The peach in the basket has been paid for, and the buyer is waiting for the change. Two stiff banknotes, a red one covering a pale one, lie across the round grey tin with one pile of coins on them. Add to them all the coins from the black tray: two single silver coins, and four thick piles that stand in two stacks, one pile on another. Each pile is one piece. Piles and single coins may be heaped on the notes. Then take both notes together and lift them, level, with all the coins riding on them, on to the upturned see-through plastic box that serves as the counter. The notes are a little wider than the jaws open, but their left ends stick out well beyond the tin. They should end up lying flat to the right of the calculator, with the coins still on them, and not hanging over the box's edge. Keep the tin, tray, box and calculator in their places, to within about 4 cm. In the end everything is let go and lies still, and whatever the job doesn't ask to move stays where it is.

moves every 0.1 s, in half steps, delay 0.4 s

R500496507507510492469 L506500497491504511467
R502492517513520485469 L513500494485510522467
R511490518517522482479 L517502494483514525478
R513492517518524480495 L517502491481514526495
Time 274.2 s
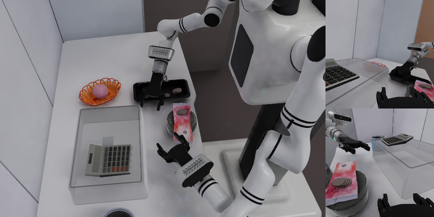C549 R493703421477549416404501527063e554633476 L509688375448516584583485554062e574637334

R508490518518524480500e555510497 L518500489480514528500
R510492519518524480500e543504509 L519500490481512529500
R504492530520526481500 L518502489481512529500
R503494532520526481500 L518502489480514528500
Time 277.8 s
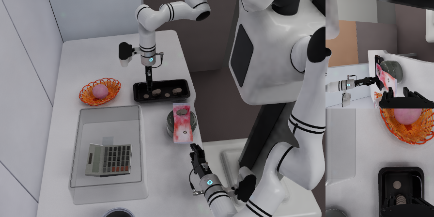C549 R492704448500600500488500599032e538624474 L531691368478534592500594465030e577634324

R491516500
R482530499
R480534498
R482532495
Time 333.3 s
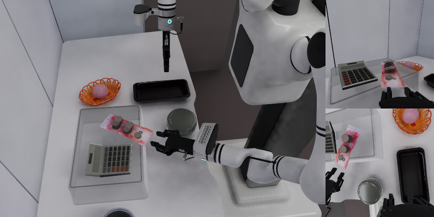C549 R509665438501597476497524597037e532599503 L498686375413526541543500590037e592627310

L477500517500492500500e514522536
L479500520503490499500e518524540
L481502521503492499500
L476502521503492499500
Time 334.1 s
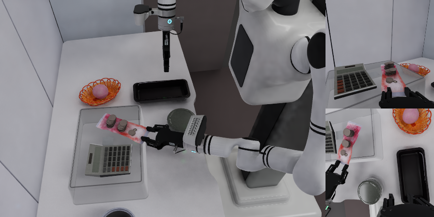C549 R509665438501597476497524597037e532599503 L490686380410526536537500593037e592632319

L476500518503492499500
L476500518503492499500
L483500513500494500500
L487498511
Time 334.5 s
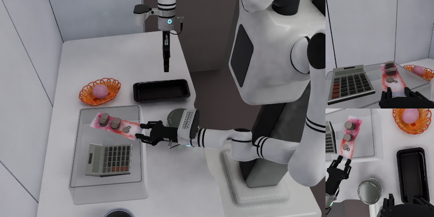C549 R509665438501597476497524597037e532599503 L485686383408526530531501595037e593636326

L503498502e492500493
L519496495e501496482
L530486487
L536478481
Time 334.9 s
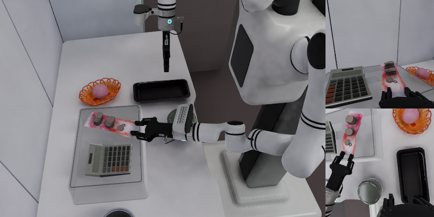C549 R509665438501597476497524597037e532599503 L481686386407526526527500596037e592638332

L547468483500500496500
L552460481500502493500
L550458480498506487523e565470466
L546460480496510484523e546464452
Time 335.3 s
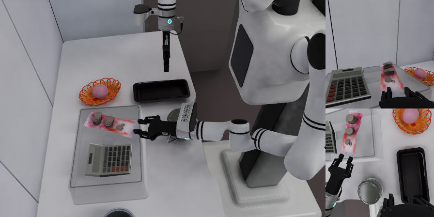C549 R509665438501597476497524597037e532599503 L483685386407525526527500596037e593637330

L529478486502506488514
L511498493504500493500
L502504497
hold
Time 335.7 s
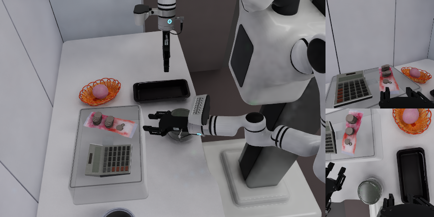C549 R509665438501597476497524597037e532599503 L493676384409529528530502595045e605633326

hold
hold
hold
hold
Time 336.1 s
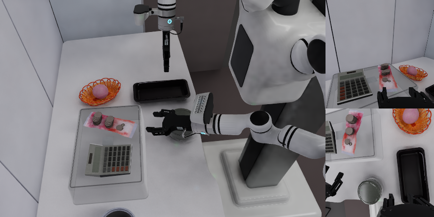C549 R509665438501597476497524597037e532599503 L496673382411534530532500595059e608630322

hold
hold
hold
hold
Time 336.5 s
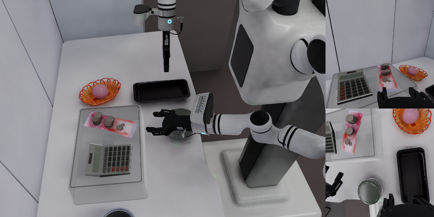C549 R509665438501597476497524597037e532599503 L496673382411534530532500595059e608630322

hold
hold
hold
hold
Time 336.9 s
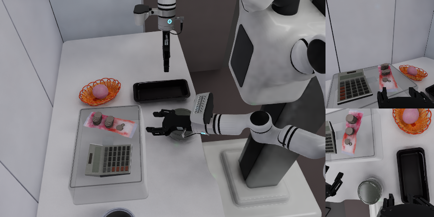C549 R509665438501597476497524597037e532599503 L496673382411534530532500595059e608630321

done
